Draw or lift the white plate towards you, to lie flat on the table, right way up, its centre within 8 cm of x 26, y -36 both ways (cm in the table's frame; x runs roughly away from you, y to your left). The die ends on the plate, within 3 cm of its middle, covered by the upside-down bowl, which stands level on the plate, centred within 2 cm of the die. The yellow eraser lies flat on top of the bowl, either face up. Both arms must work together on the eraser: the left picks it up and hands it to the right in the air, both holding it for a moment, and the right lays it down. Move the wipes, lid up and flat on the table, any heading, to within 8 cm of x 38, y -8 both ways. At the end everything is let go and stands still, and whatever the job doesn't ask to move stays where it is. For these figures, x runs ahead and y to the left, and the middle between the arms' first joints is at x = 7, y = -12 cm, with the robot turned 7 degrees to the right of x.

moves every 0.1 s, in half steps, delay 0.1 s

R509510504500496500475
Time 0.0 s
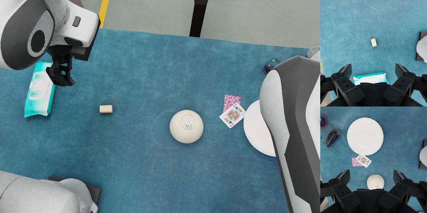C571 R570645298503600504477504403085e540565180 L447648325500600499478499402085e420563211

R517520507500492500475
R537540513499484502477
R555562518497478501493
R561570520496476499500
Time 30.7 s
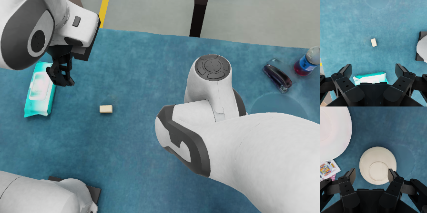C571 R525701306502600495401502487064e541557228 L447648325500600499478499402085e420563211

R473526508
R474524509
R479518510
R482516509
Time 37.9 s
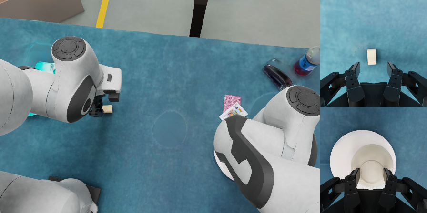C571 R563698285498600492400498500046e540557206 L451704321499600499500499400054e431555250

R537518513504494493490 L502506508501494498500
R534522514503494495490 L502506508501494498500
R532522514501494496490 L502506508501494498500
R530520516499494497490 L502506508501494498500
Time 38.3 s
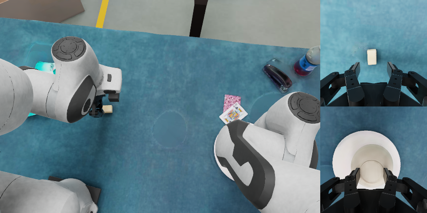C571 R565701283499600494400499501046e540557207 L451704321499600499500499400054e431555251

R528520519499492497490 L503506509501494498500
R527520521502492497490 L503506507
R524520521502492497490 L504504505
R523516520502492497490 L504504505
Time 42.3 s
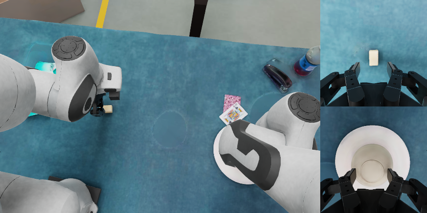C571 R569705286501600494400500498062e544556217 L451705322500600500503500400054e432555253

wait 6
R499486497 L501512498
R499472497 L501528498
R499456497 L501544498
R499444497 L501558496
R501438496 L501564496
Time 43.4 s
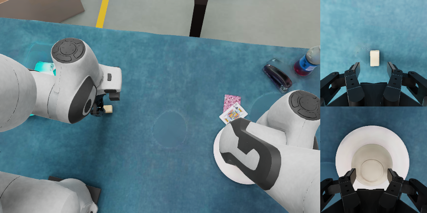C571 R568704286500600493400500498062e543556215 L451706323500600502503502400054e432555254

R499440494 L499562497
R498446492 L499556497
R496456492 L499546502
R496460492 L499540504
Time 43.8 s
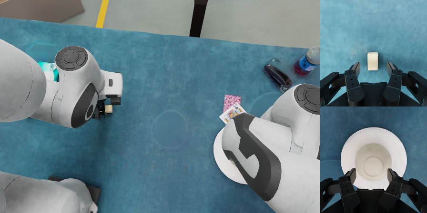C571 R569698287501600493400501498062e540557208 L451712321501600501503501400054e434557262

R493464493 L500538507
R493464493 L502536508
R492466494 L499536509
R492470494 L499532509
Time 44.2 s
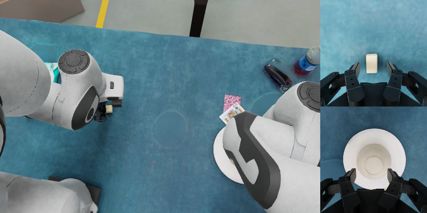C571 R569695286502600493400502498062e538557205 L452715321500600501503501400054e434558266

R492476494 L497528508
R492480494 L496522509
R491484492 L494520508
R491484492 L494518508
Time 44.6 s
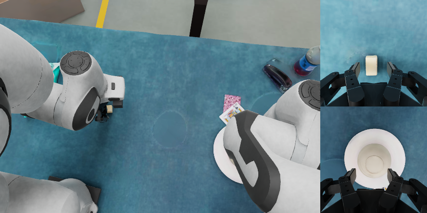C571 R570693287502600493400502498062e537558203 L452716321500600501503501400054e435558269

R491484492 L494518508
R490484493 L494518508
R490484493 L494518508
R490484493 L494518508
R490484493 L498514506
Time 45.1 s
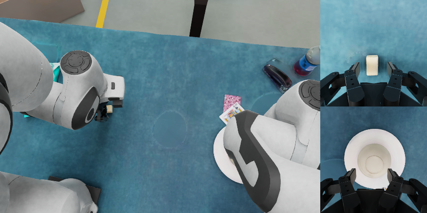C571 R570693286502600493400502498062e537558203 L452717322500600500503500400054e435559270

R490484493 L499510504
R492486494 L502504501
R489488498
R489494498
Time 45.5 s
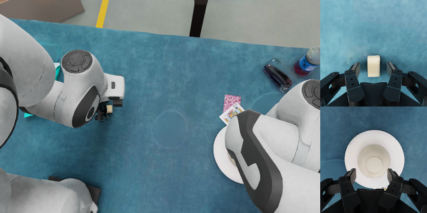C571 R570692286502600493400501498062e537558201 L452719322500600499503499400054e435560273

R491500496
R491504496
R491506496
R491506496
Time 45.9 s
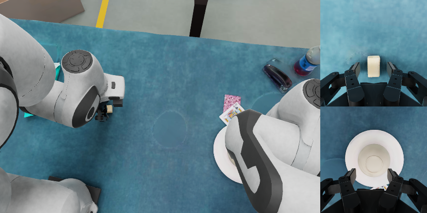C571 R570691286502600494400502497062e536559199 L452719322500600499503499400054e435560273

R491506496
R491506496
R491506496
R493506496
R495504497
hold
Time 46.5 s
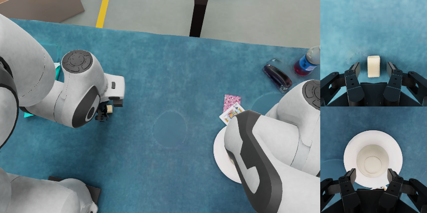C571 R569691286501600493400501498062e536559199 L452719322500600499503499400054e435560273

hold
hold
hold
L500498500500500500460
L500498500502500501460
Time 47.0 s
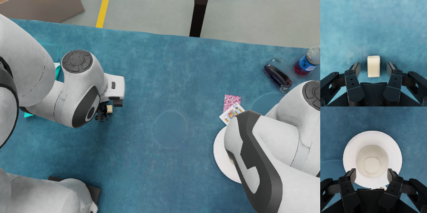C571 R568692285500600493400500498062e536559199 L452719322500600499503499400053e435560273

L500498500500500500460
L500498500500500500463
L501498498500500500476
L501498498500500500477
